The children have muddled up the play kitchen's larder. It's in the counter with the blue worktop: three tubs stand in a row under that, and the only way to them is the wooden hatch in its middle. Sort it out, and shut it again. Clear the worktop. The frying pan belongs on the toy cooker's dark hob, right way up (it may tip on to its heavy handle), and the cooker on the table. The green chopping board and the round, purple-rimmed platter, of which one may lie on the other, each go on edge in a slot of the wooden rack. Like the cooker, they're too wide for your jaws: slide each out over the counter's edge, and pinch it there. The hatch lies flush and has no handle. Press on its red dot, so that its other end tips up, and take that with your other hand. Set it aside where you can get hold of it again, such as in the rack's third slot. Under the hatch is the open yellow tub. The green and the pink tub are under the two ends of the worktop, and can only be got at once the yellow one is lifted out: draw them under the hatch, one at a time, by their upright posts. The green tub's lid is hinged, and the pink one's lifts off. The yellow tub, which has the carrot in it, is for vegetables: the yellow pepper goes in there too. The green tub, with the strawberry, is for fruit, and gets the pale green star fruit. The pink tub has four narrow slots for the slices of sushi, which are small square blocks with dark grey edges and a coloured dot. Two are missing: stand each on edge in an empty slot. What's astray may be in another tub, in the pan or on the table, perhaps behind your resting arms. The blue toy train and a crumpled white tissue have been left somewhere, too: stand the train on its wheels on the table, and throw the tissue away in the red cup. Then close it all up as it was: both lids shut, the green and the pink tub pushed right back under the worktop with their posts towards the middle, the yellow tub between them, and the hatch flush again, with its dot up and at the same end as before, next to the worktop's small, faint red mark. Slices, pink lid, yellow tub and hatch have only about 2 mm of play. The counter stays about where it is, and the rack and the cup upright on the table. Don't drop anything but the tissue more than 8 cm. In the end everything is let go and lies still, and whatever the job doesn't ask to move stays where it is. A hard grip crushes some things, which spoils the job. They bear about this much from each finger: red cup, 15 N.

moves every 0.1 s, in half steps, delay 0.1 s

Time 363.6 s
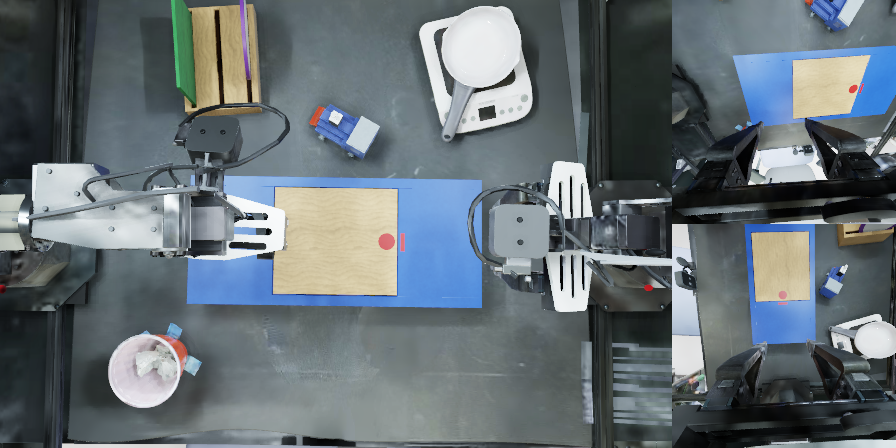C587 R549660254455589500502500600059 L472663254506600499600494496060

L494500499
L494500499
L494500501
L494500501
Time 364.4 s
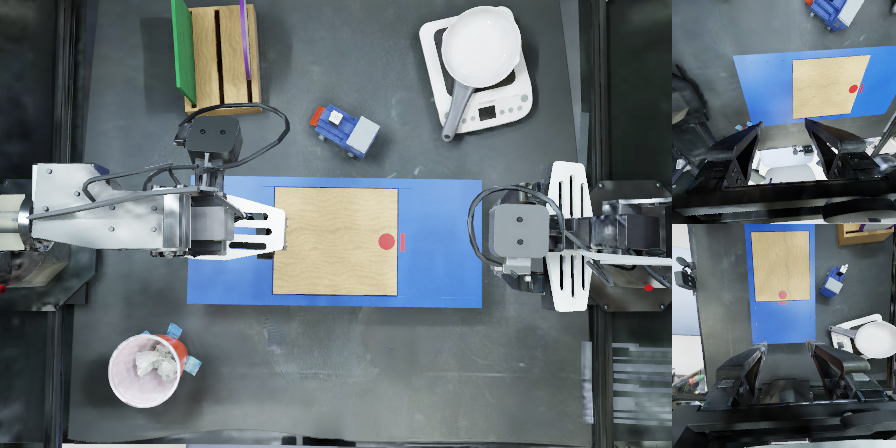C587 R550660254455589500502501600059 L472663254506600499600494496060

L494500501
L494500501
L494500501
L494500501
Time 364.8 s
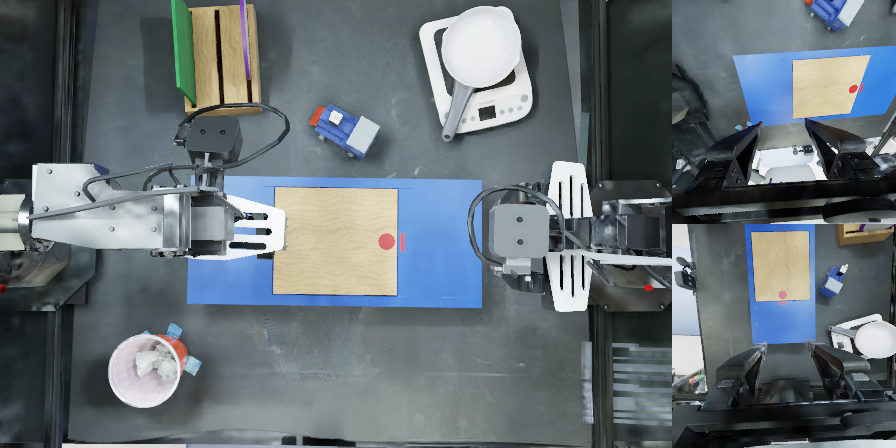C587 R550660254455589500502501600059 L472663254506600499600494496060

L494500501
L494500501
L494500499
L494500499
done
